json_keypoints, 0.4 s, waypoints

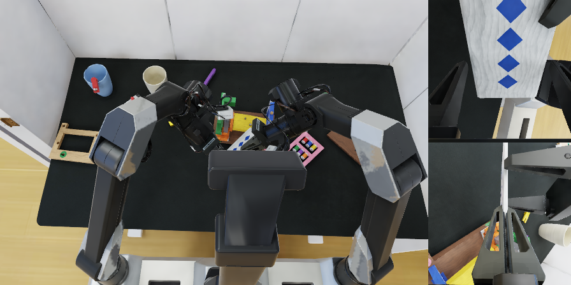R 277 -31 198, -18 73 -66, 38 67 64, 5. L 271 21 165, -39 -67 -63, -68 -24 69, 83. Camera -30 40 968, 39 1 -92, 1 -100 -1
{"right": {"points": [299.0, -118.8, 276.3, 272.3, -39.1, 189.7, 281.8, -22.7, 205.4]}, "left": {"points": [318.4, 101.5, 239.9, 235.9, 8.5, 200.0, 306.3, 33.3, 129.3]}}

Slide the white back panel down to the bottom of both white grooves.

{"right": {"points": [298.9, -118.7, 276.4, 273.2, -37.6, 191.2, 280.8, -24.2, 204.0]}, "left": {"points": [335.9, 128.8, 266.0, 253.1, 35.7, 226.4, 324.3, 60.9, 154.8]}}
